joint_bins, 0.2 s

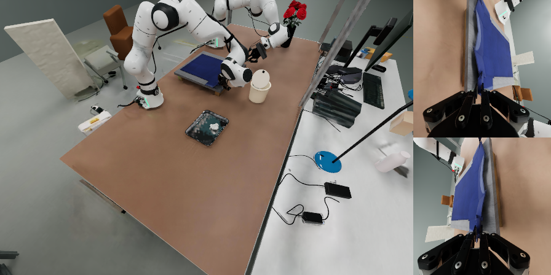R joints 25 31 -7 -107 40 96 -78, 399 -214 125, -65 42 -63, 68 -5 -73, 11. L joints 26 78 -73 -90 27 93 37, 436 175 123, -71 -30 -64, -68 7 73, 12. Camera 850 -1146 862, -31 50 -81, 86 51 -2

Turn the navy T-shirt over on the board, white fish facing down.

127 129 128 129 128 127 128 76 128 127 128 128 127 128 128 75
